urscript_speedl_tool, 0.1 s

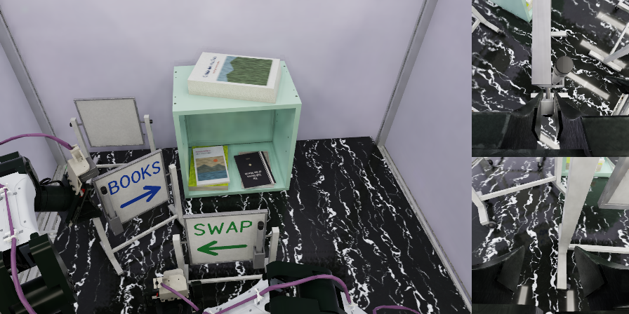R -150 857 442, -16 16 97, 99 1 16, 76. L -335 704 557, 66 57 48, 59 -1 -81, 15. Camera 926, 0 68 73, 100 0 0

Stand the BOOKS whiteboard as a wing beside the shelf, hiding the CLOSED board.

speedl(in_tool([0.002, 0.007, 0.010, -0.03, 0.04, 0.01]), a=5) # right
rq_move(31) # right
speedl(in_tool([-0.004, -0.012, -0.006, 0.12, 0.00, -0.07]), a=5) # left
rq_move(255) # left
